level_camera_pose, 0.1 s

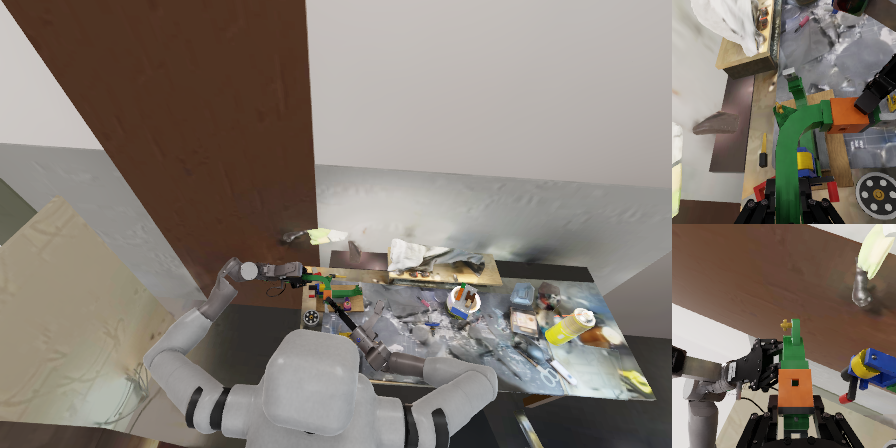R -2 1023 506, -68 -20 70, 11 92 37, 31. L -82 994 584, 78 59 23, -2 38 -93, 20. Camera 1193, 2 76 65, 100 -2 0
R500756377432480570511592537031 L479749396578559523498538407020

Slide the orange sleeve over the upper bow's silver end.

R500756377432480571511592537045 L479749396578559522498537407007
